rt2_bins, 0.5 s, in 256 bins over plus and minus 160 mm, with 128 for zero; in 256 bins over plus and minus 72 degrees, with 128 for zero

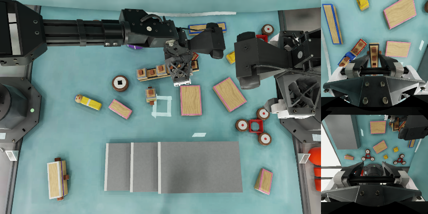R 4 -226 236, 0 0 -100, 100 -1 0, 67. L 127 -67 50, 3 -26 -96, -99 -10 -1, 31. Camera -131 8 668, 21 -1 -98, 0 -100 1

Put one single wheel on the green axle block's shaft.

0 128 128 129 128 128 128 0 128 129 128 128 128 129 75
